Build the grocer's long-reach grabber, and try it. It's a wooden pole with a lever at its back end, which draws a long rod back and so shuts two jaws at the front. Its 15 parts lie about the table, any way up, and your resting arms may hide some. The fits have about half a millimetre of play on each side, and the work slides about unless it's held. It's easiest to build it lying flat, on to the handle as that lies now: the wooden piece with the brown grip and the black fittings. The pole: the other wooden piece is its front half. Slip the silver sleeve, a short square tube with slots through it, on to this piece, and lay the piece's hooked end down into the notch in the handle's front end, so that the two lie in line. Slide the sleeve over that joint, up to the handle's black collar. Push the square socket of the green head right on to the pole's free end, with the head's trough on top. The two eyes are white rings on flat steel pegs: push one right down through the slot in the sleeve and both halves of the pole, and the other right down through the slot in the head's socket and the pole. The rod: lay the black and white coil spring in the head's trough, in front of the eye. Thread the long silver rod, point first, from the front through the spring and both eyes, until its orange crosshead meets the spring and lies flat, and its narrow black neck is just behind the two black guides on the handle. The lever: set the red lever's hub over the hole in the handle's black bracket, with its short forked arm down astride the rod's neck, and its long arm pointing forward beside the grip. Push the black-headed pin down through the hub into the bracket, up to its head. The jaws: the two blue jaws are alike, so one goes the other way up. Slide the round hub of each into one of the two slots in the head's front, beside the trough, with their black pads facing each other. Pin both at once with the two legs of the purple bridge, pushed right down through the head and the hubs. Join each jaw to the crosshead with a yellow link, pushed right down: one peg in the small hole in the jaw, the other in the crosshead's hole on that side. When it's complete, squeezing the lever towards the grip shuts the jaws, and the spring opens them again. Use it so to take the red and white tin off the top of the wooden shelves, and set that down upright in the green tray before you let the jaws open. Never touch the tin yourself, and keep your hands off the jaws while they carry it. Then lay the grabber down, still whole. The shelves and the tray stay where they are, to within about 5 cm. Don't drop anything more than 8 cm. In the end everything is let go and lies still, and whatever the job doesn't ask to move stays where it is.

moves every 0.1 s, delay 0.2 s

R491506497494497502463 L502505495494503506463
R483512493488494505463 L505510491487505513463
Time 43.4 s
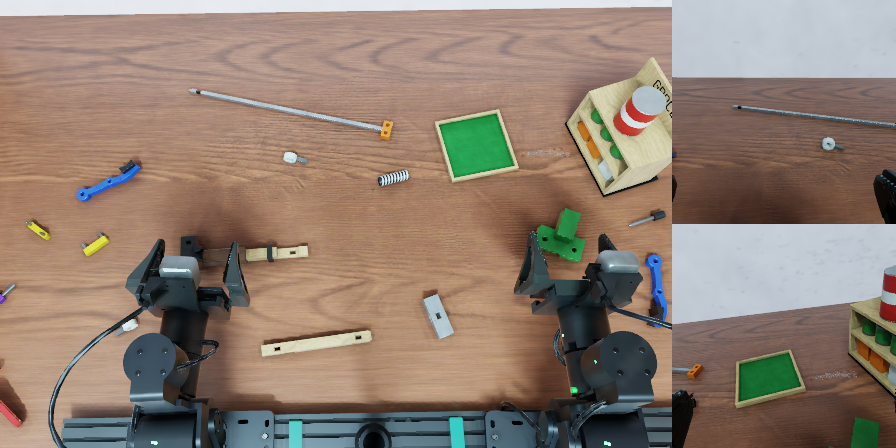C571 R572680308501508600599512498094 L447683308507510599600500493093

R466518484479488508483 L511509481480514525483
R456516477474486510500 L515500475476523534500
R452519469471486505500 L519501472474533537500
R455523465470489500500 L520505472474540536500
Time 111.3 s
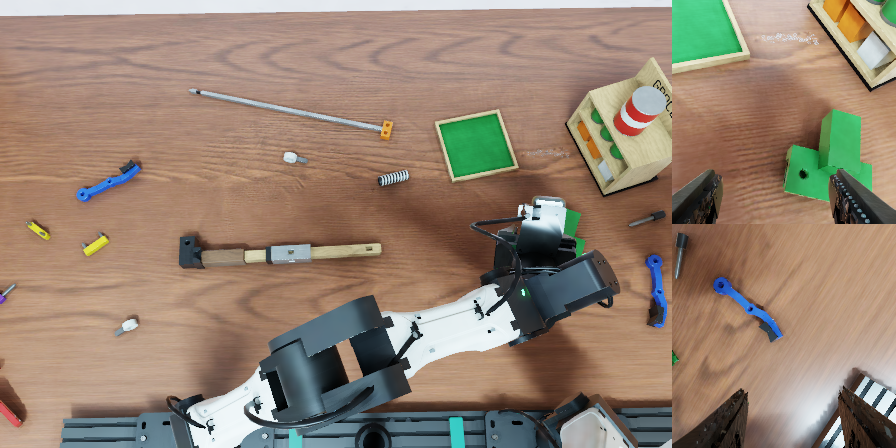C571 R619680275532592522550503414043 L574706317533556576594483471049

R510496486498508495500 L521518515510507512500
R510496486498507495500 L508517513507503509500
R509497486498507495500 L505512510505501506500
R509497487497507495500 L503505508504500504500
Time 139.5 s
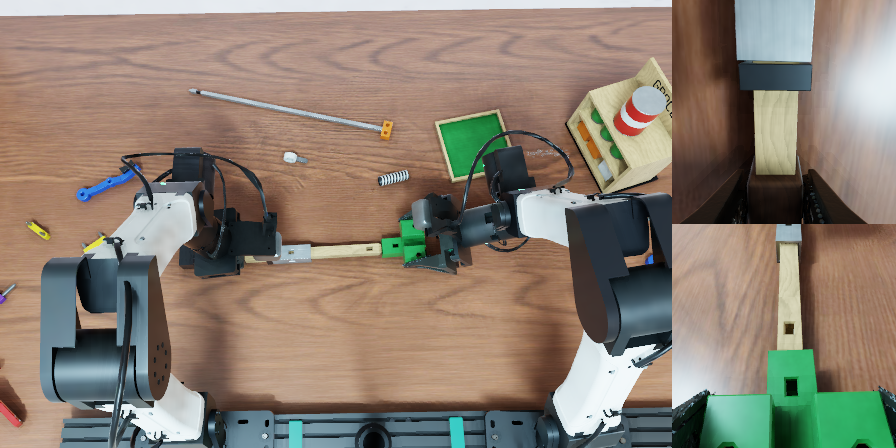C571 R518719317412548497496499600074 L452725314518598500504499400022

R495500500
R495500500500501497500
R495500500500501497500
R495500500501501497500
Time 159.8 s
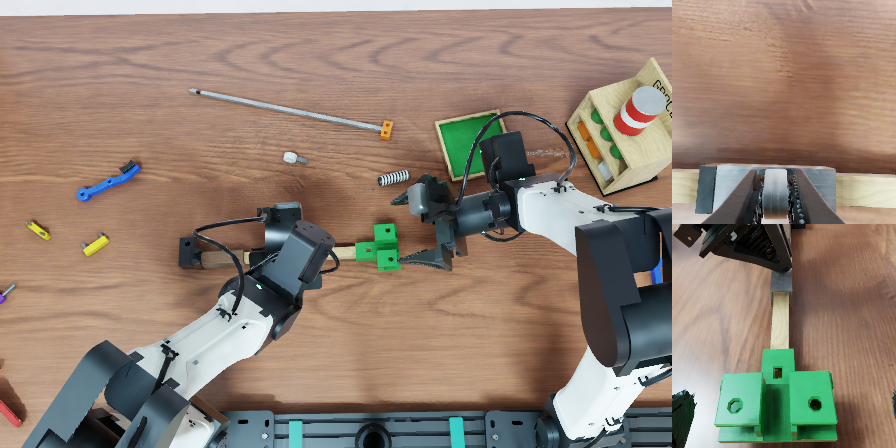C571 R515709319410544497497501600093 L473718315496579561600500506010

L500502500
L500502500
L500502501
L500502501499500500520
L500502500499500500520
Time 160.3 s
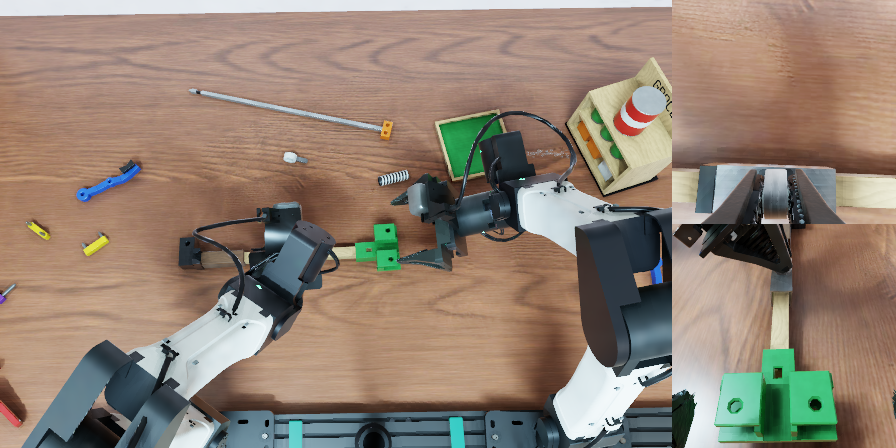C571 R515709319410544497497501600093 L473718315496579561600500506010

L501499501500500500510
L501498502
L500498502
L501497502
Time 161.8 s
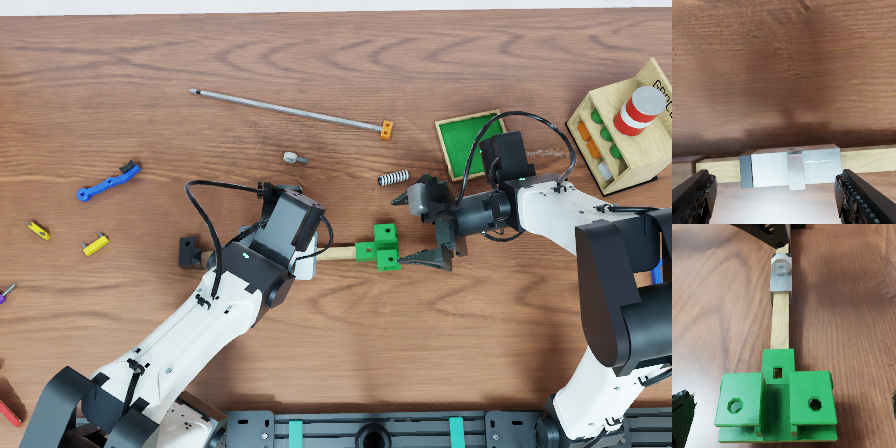C571 R515709319410544497497501600093 L470709318496591540598512483055

L503500545479566489500
L503500546486565479500
L504500547492563471500
L503499546500558463500
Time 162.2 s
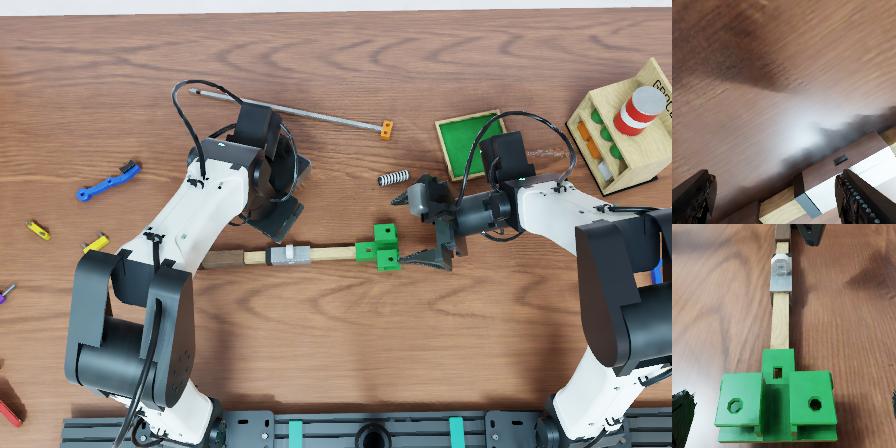C571 R515709319410544497497501600093 L466714331512599503574493433055

L503499549508553457500
L502498550517546452500
L501498550525540449500
L503494548532531451500
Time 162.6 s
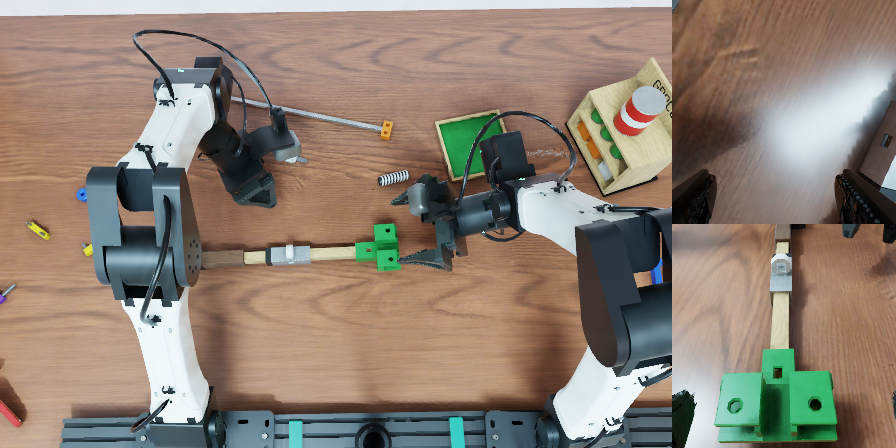C571 R515709319410544497497501600093 L464718343544587479526465410055

L505491547537523453500
L512484538534515464500
L517480531531509474500
L517480520522505483500
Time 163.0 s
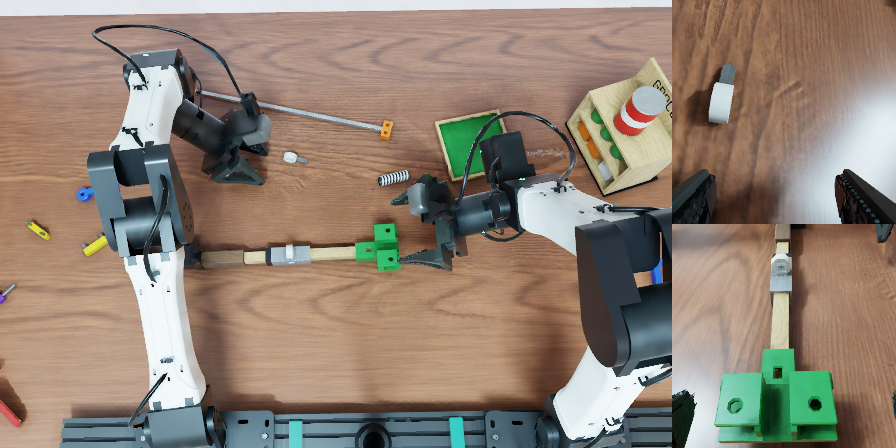C571 R515709319410544497497501600093 L463721356573565481491482402055

L514484515515502489500
L509487509509501493500
L506488506506500495500
L505489504504500496500
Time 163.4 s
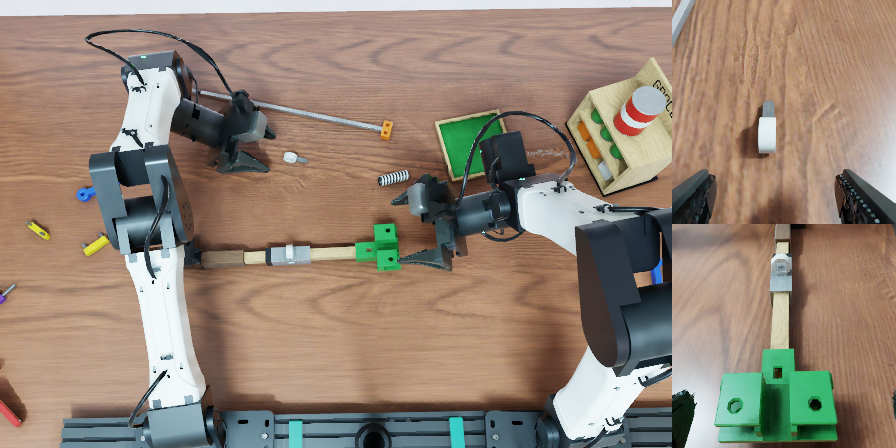C571 R515709319410544497497501600093 L466719360580559488486499401055

L505489503504500496500
L505489503504500496500
L505489503504500496500
L505489503504500496500
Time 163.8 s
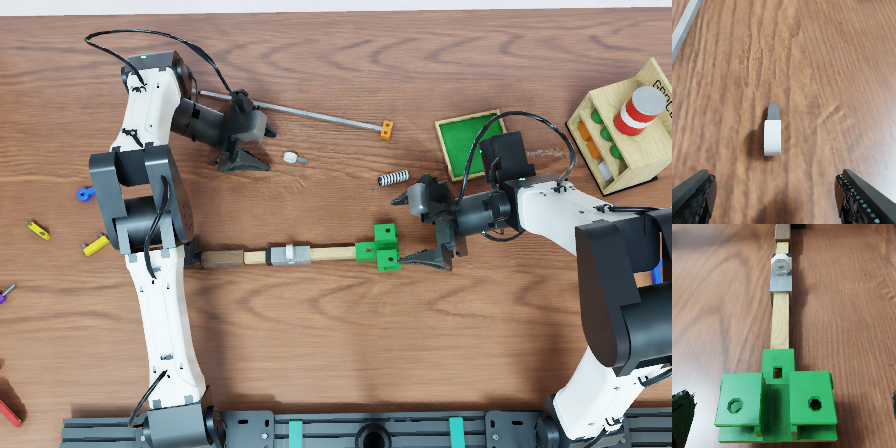C571 R515709319410544497497501600093 L466719360580559488487499401055

L504488503504500496500
L504488503504500497500
L504488503504500497500
L504488503504500497500
L504487503504500497500
L504487503504500497500
L504487503504500497500
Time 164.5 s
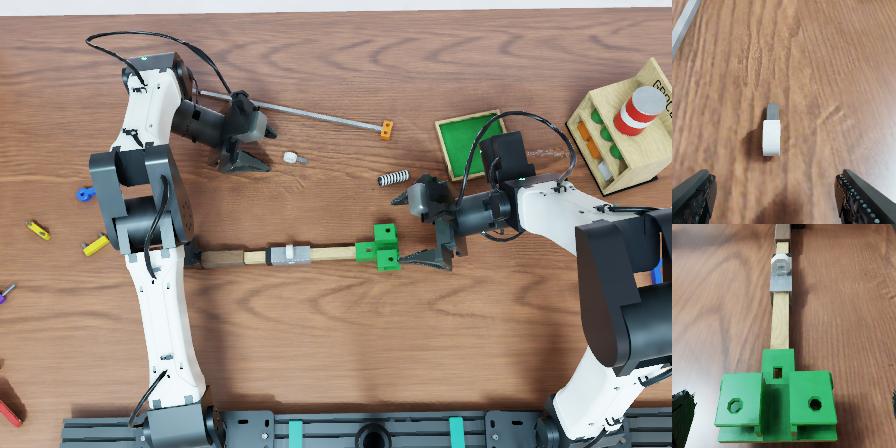C571 R515709319410544497497501600093 L466720360580558489487499401055

L504487504504500497500
L503488504504501498500
L502489503503501499500
L501491503503501499500
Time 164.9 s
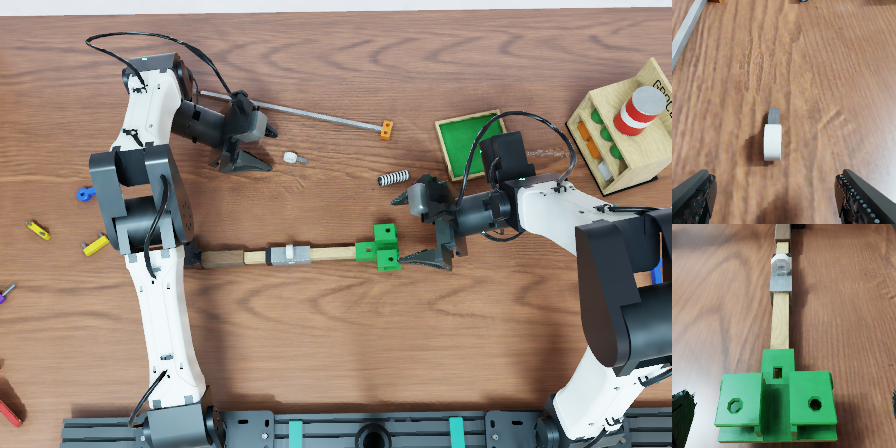C571 R515709319410544497497501600093 L467719360582557489487500401055

L501491503
L501491504
L501491504
L501491504
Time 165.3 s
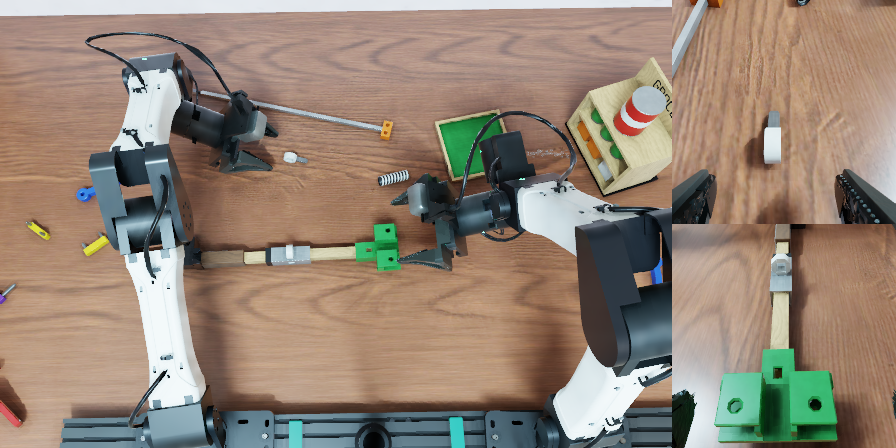C571 R515709319410544497497501600093 L467719360582556489486501401055

L501492504
L501492504
L501493504
L501493503
L503496503
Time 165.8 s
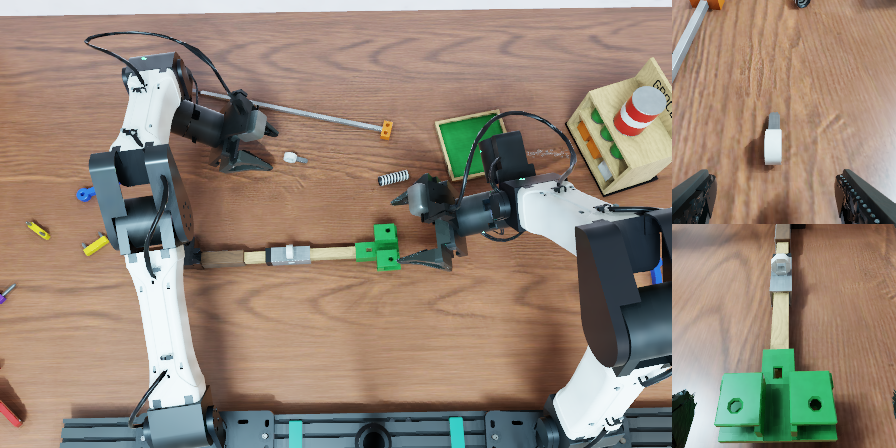C571 R515709319410544497497501600093 L467718360582556489486501401055

L505500502
L508504502501500500500
L510506499
L509507498
L508505497497499500500
L506504498
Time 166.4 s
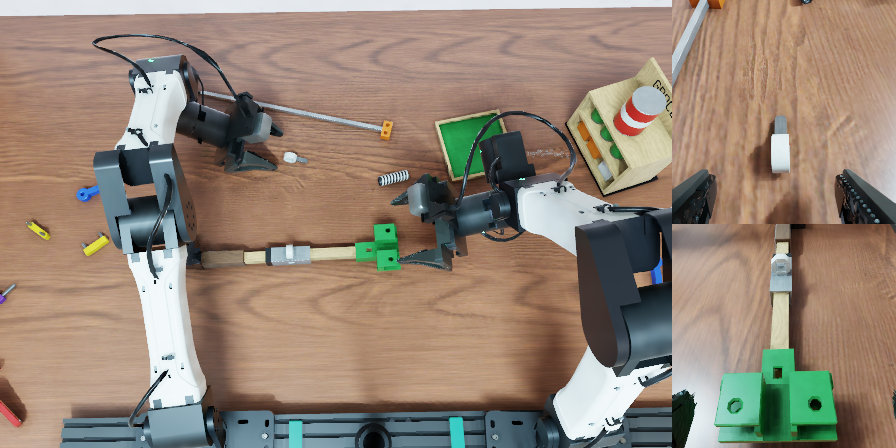C571 R515709319410544497497501600093 L470721361582556490485504401055

L506503499
L506504499
L506503498
L505501498
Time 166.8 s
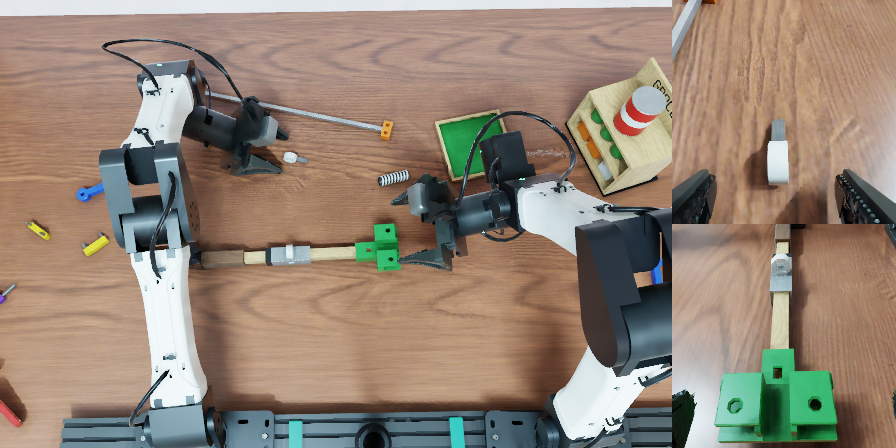C571 R515709319410544497497501600093 L471723360582556489485503401055

L503499499
L502497500
L501497500
L501497500
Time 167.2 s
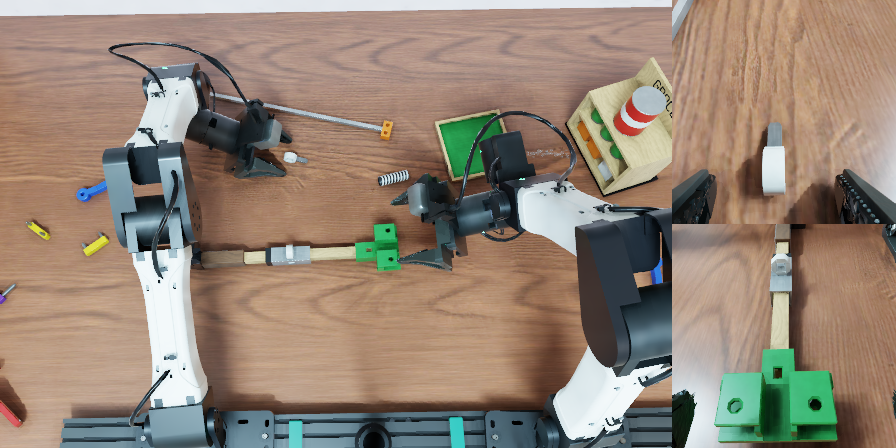C571 R515709319410544497497501600093 L472724360582556489485502401055

L501497500
L501497500
L501497500
L501497500
L501497500
L501497500
L501497500
L501497500
L501497500
L501497500
L501497500
L501497500
L501497500
L501497500
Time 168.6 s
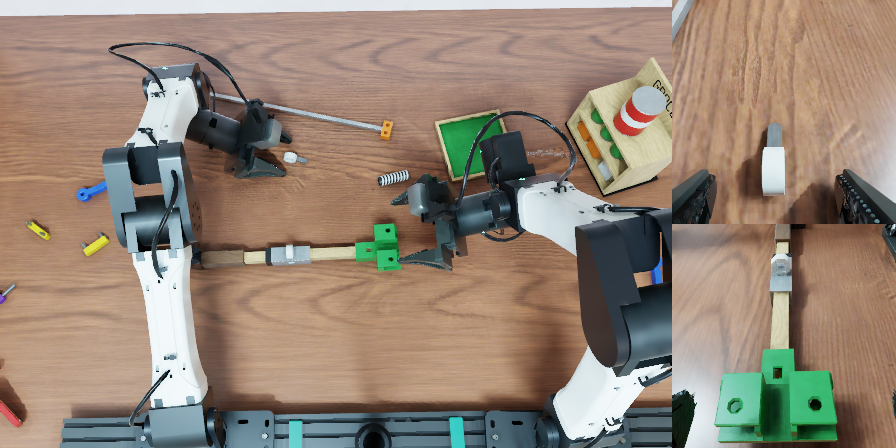C571 R515709319410544497497501600093 L472724360582556489486501401055

L501498500
hold
hold
hold
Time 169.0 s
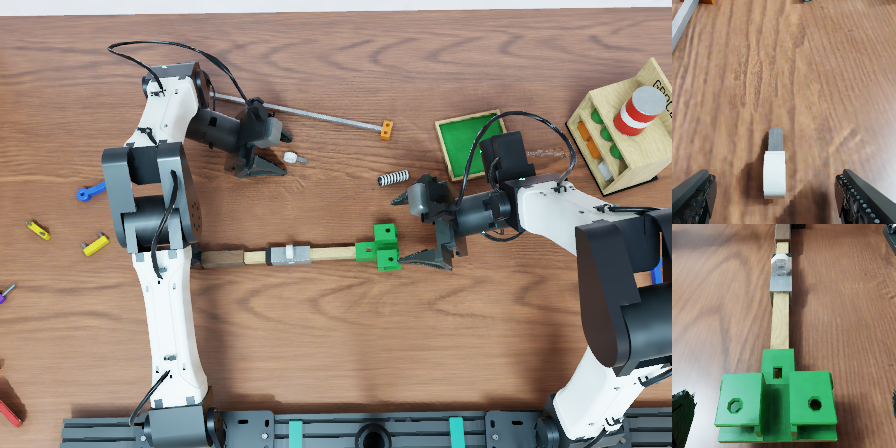C571 R515709319410544497497501600093 L473723360582556489486501401055

hold
L500501500
L499502500
L499503500
L499503500
L499503500
L499503499
L499503499
L499503499
L499502500
L499502500
L499502500
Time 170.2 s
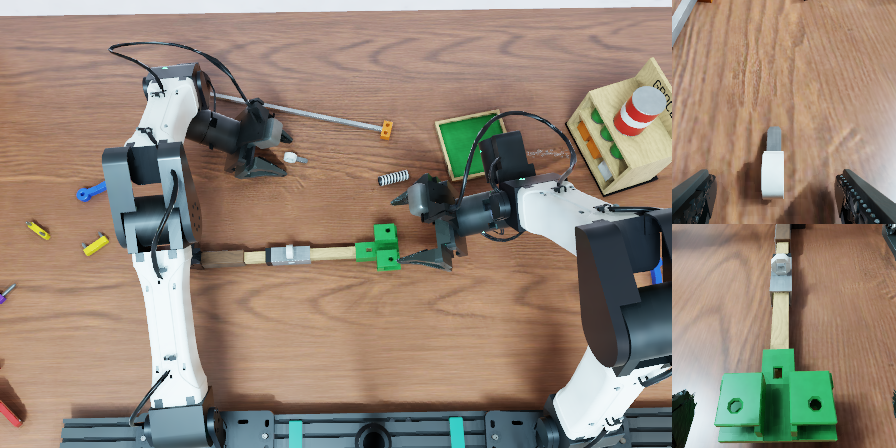C571 R515709319410544497497501600093 L473724360582556489486501401055

L499502500
L499502500
L499502500
L499502500
L499502500
L499502500
L499502500
L499502500
L499502500
L499502500
L499502500
L499502500
L499502500
L499502500
L499502500
L499502500
L499502500
L499502500
L499502500
L499502500500500500460
L499502500500500500460
L499502500500500500466
L499502500500500500484
L499502500500500500491
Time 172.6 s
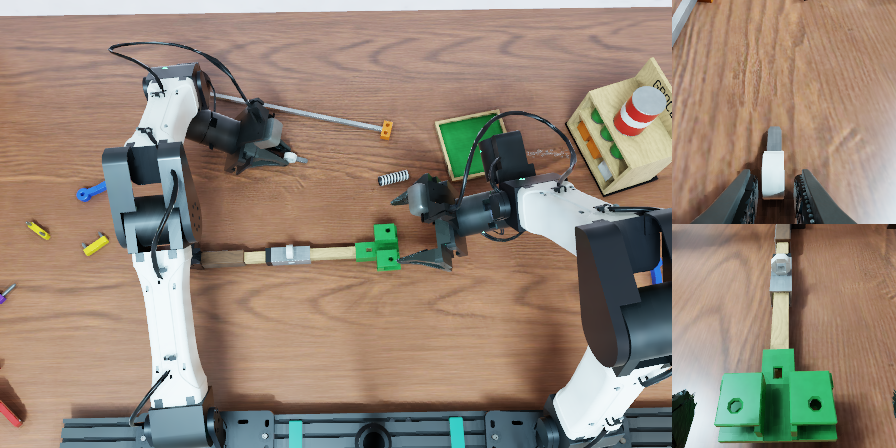C571 R515709319410544497497501600093 L473724360582556489486501401009

L499502500500500500491
L500502499500500500491
R506500502499503499500 L500496501
R513500504499505498500 L500491502501500500491
R533500509499513494500 L499483504
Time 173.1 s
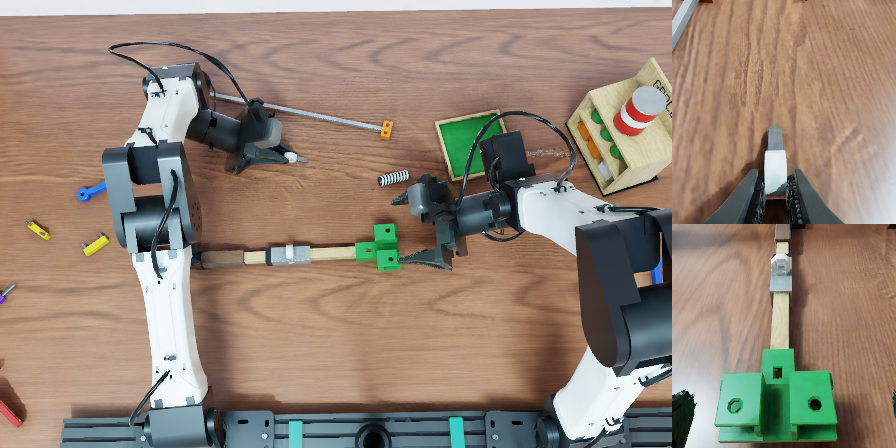C571 R515709319410544497497501600093 L473724360582556489486501401009

R550501513499519491500 L499474505
R560505514499523489500 L502463503500499503491
R562511514498524488500 L505457501497498505491
R549516508496519490500 L513458489484492514491
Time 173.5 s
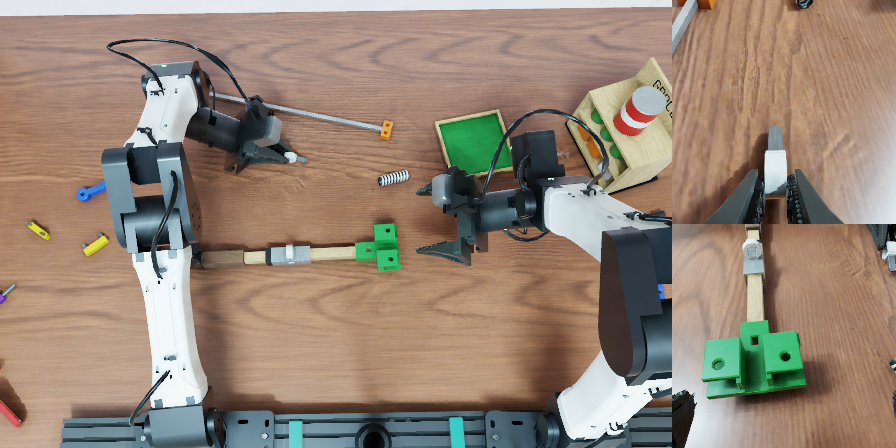C571 R529707324414548513515499599093 L473721359582555488486499401009

R536516505496515491500 L521464480473487522491
R518513501497508494500 L529473468463480530491
R509508499498504496500 L530483459456474535491
R504505498498502498500 L527491457457467540491
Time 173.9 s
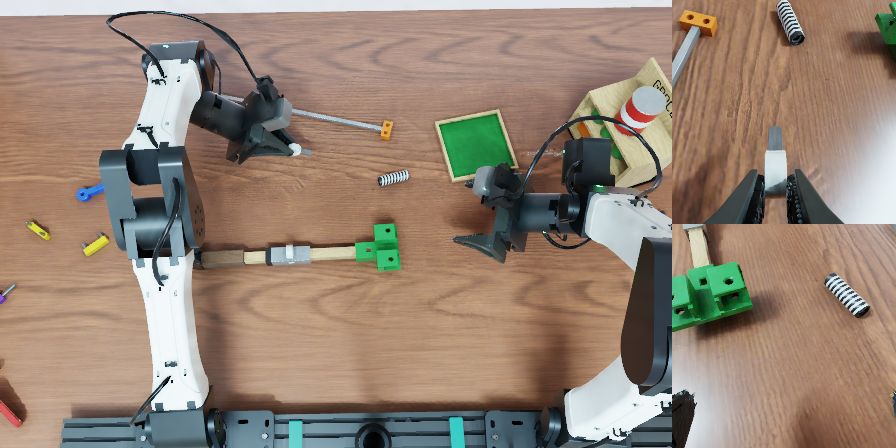C571 R543711327421556526531500595093 L479709354575564483496479402009

R503505498 L524492457460462543491
R503504498 L522490459467457544491
R503504498 L522489462473454545491
R502504498 L521489463480450545491
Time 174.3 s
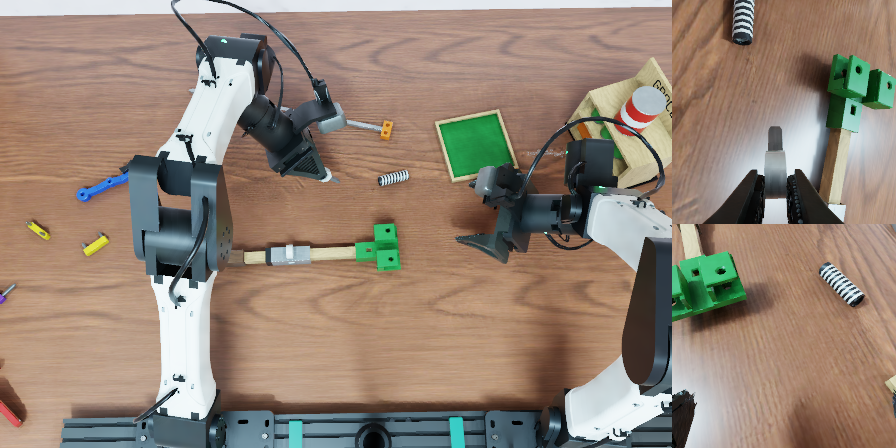C571 R543711327422556527532499595093 L491705339553580470536448423009

R502504498 L520490464485447544491
R502504498 L519490464491444542491
R502504498 L519489466497442540491
R502504498 L513497473502448534491
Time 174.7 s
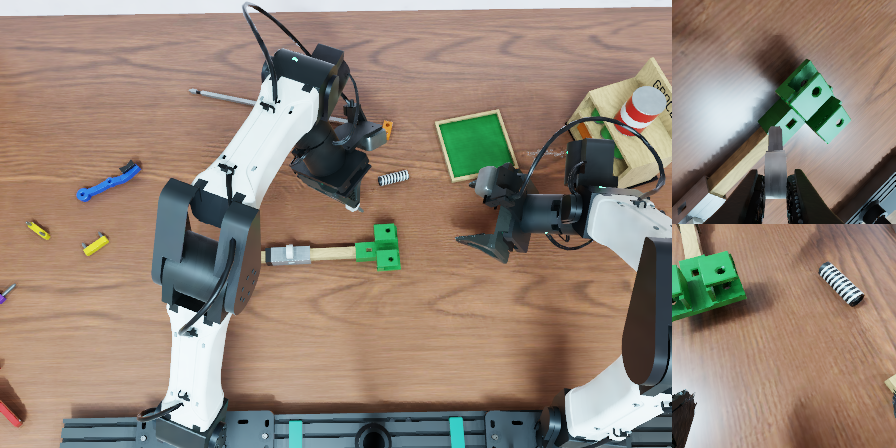C571 R543711327422556527532499595093 L502701324528592472581461457009

R502504498 L508505481504454529491
R502503498 L497515492504467521491
R501502498 L491522499503478515491
R500502499 L489517502503487510491
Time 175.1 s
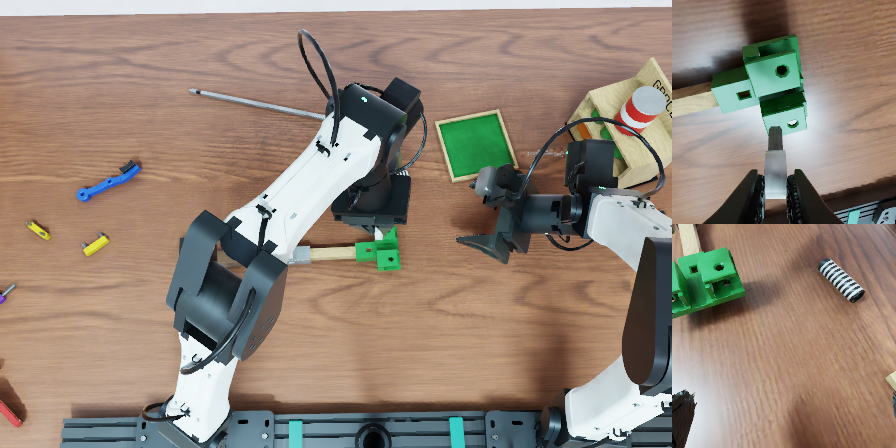C571 R544712327422557527533500595093 L510702314512597479599487494009

R500501498 L490512502503493507491
L491506503503496506491
L492503503502497505491
L492500503503498505491
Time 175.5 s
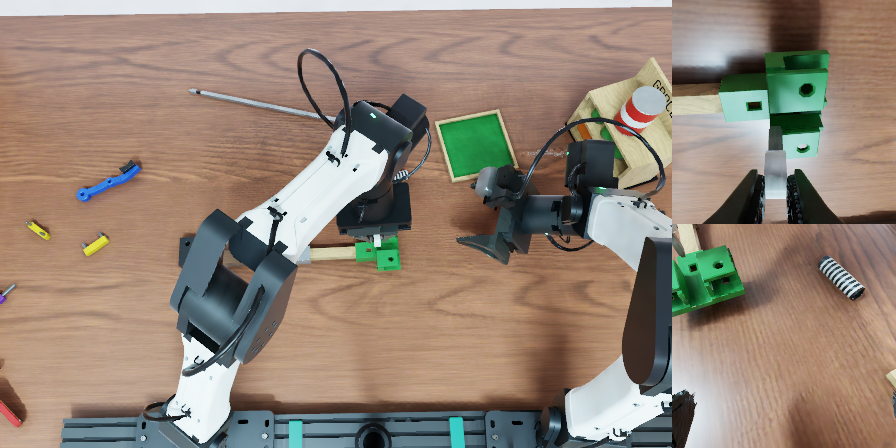C571 R544712327423557527533500594093 L508707314509598481600491503009

L493500503503498504491
L493500503503498504491
L493500503503498504491
L493499503503498504491
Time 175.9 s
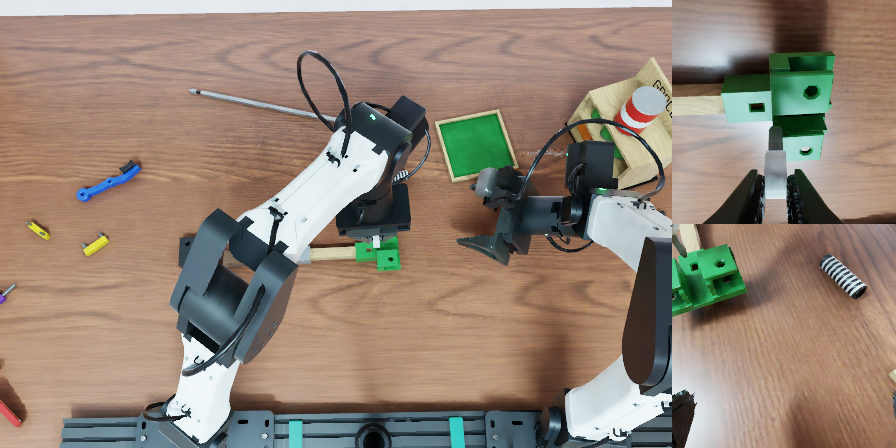C571 R544712327423558526533501594093 L508707314509598481600492503009

L493499503503499504491
L493499504503499504491
L493499503503499504491
L494499503503499504491
L494499503503499504491
L493499504503499504491
L493499504503499504491
L493499504503499504491
L494499504503499504491
L494499503503499504491
L495499503502499504491
L495498503502499503491
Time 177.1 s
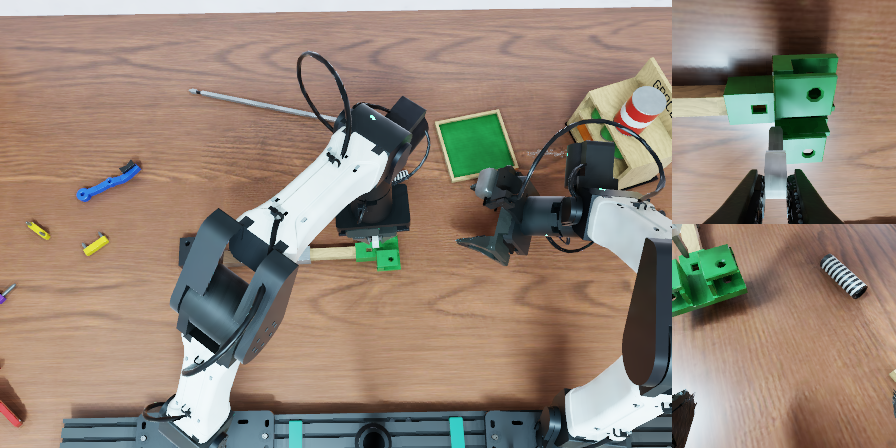C571 R544712327423558527533501594093 L508707314508598481600493504009

L496498503502499503491
L496498503502499502491
L496498503502499502491
L496498503502499502491
L497498502502499502491
L497498502502499503491
L496499502501499503491
L496500503502499503491
L496503503501498503491
L495505502500498504491
L495507501499498504491
L495510501499498505491
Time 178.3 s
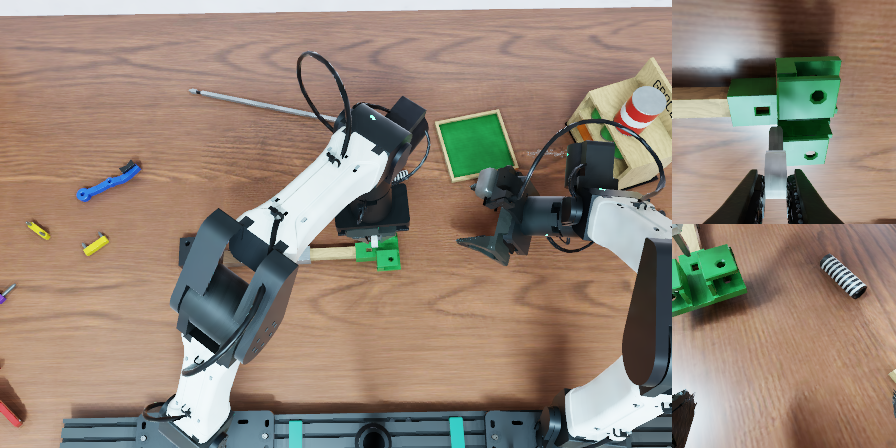C571 R544712327423558527533501594093 L507707314507598482600493504009

L495511501499498505491
L495512501499498505491
L494511501498499505491
L494511500498499505491
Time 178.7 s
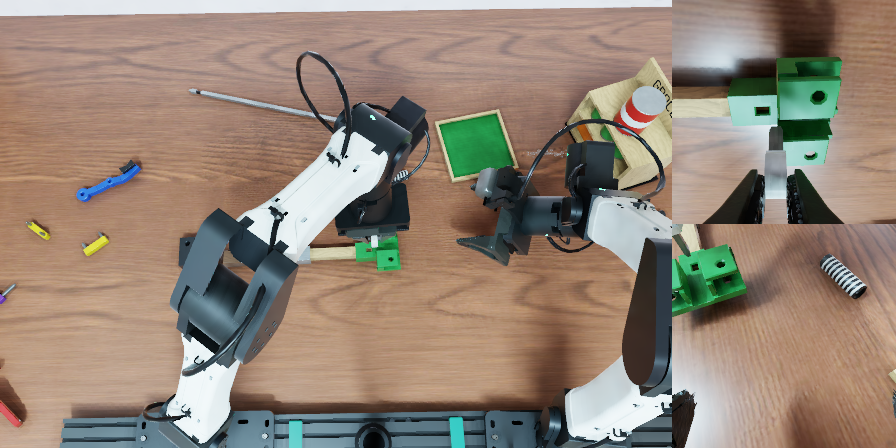C571 R544712327423558527533501594093 L507707314507598482600494505009

L495511501499499505491
L496510501499499504491
L495510501499499505491
L495510500499499505491
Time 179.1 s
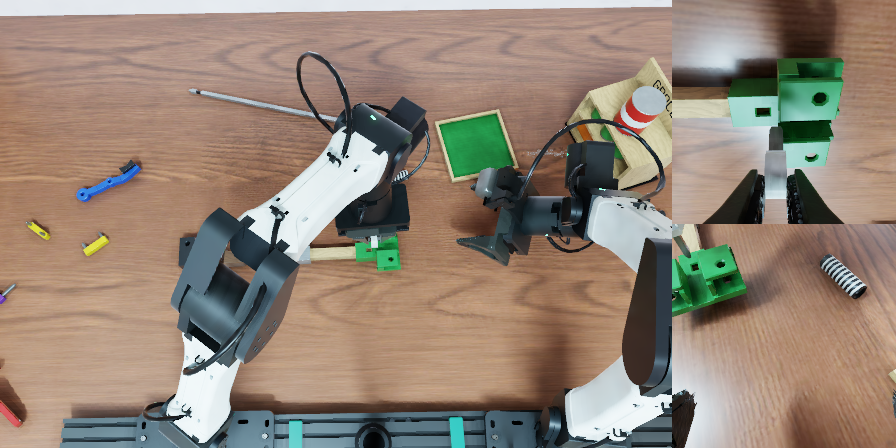C571 R544712327423558527533501594093 L507708314506598482600494505009

L495510501499499505491
L495510501499499504491
L495510501499499504491
L494510501499499505491
L495510500499499505491
L495510500499499505491
L494510501499499505491
L494510501499499504491
L494510501499499504491
L495510500498499504491
L495510500498499505491
L495510500499499504491
L496510501499499504491
L495509500499499504491
L495509500499499504491
L495509500499499504491
L495509500499499504491
L495509500499499504491
L496509500499499504491
L496507500499500503491
L496507500499500504491
L495508499499500504491
L496509500499500504491
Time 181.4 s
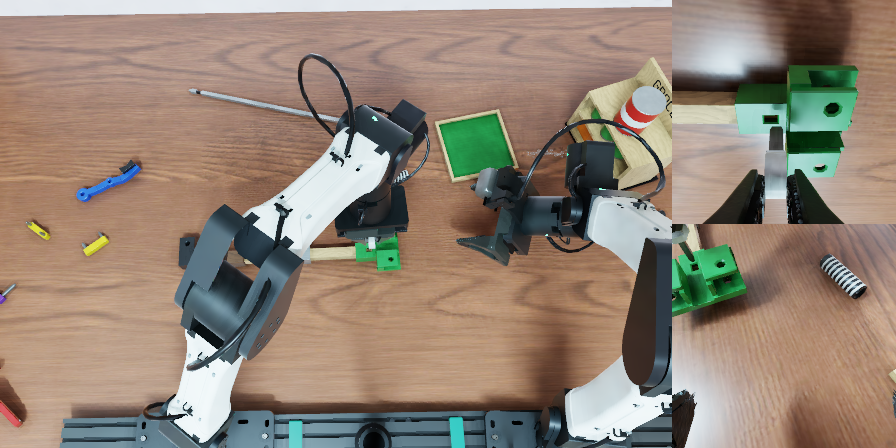C571 R544712327423558527533501594093 L506710314504598481600497506009

L497506500499500503491
L497503500
L499501501
hold
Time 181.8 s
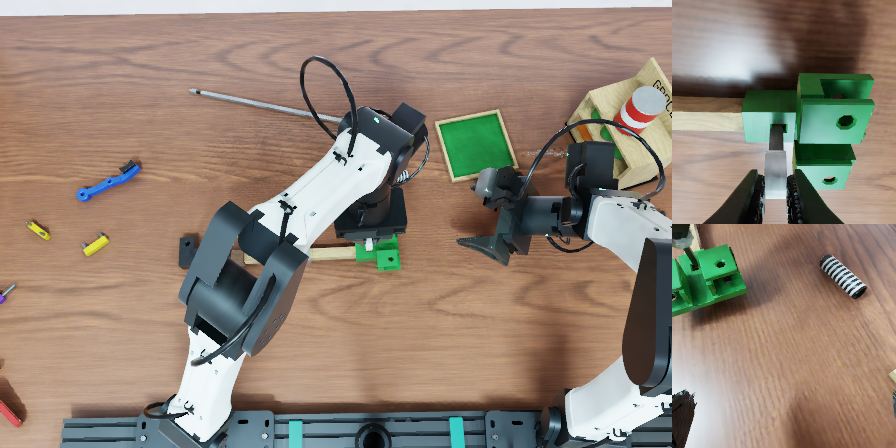C571 R544712327423558527533501594093 L505712314501598480600500506009

L501497501500500499491
L503493501501500497491
L503493501
L503494500
L503494500
L502494499
L502493500
L502494500
L503494500
L503493500
L503493500
L503493500
L503494500
L503494500
L502493500
L502493500
L502494500
L503494500
L502493500
L502493500
L503493500
L503493500
L503493500
L503494500
L503494500
L502493500
L502493500
L503490500
L505487500502500497491
L505487501502500497491
L505487501502500497491
L504487502502500497491
L504487502502500497491
L503490502502500497491
L503493502501500498491
L502494501
L503494501
L503494501
L503494501
L503493501
L503494501
L503494501
L503494501
L503494501
L503494501
L502494502
L502494501
L503494501
L503494501
L502494501
L502494501
L502494501
L503494501
L503494501
L502494502
L502494502
L502494502
L503494501
L503494501
L502494502
L502494502
L502495502
L502495502500500498491
L501496501497501498491
L502497501496501498491
L502500503496501498491
L500504504496501499491
L498507503496501500491
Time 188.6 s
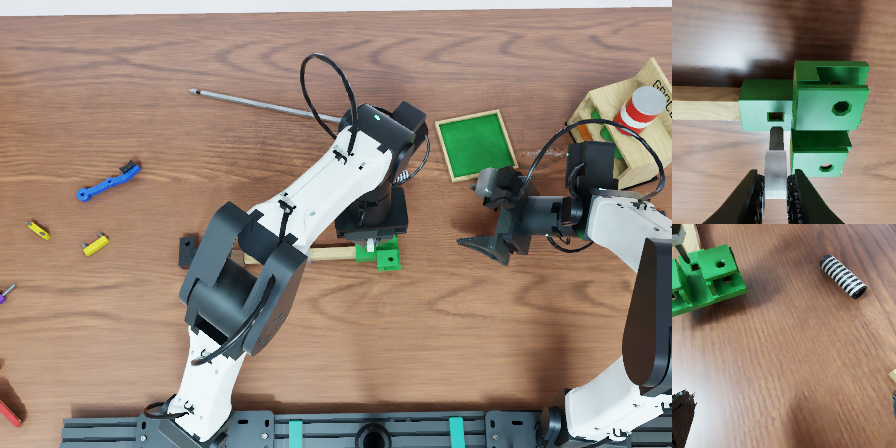C571 R544712327423558527533501594093 L506710313503597478600498505009

L498508503497500500491
L498508503
L498507503
L498508503
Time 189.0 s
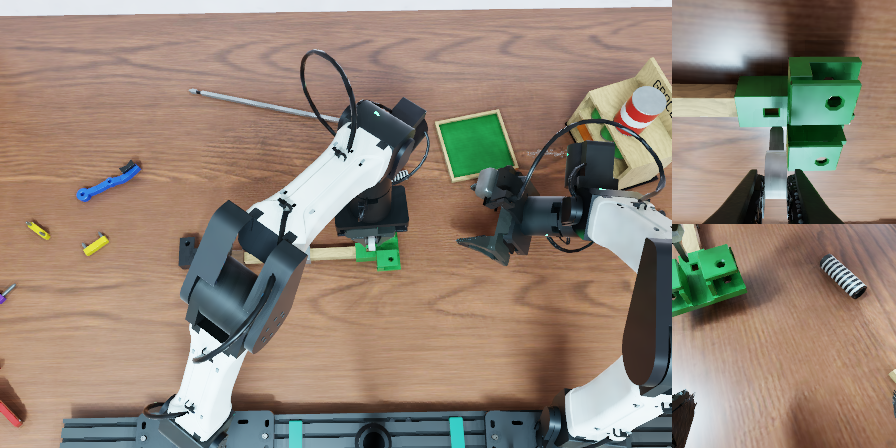C571 R544712327423558527533501594093 L506709313504597476600497505009

L498508503
L498508503
L498508503
L498508503
L498506503
L499503503
L500500502
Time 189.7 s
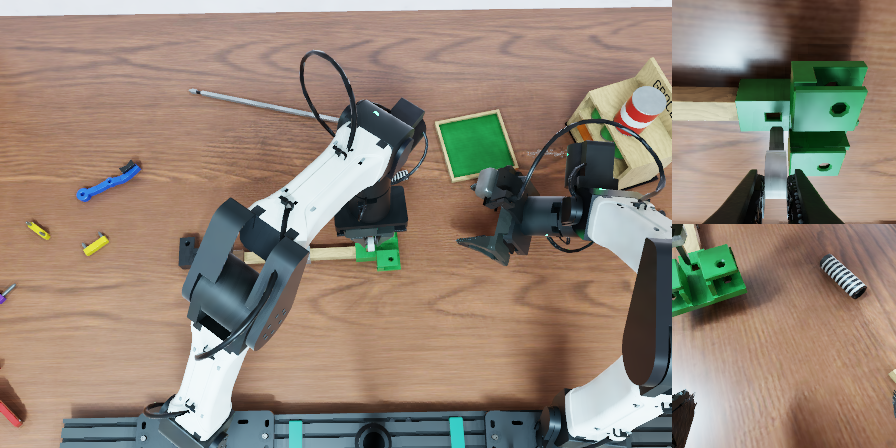C571 R544712327423558527533501594093 L506711314503597475600498505009

hold
hold
hold
hold
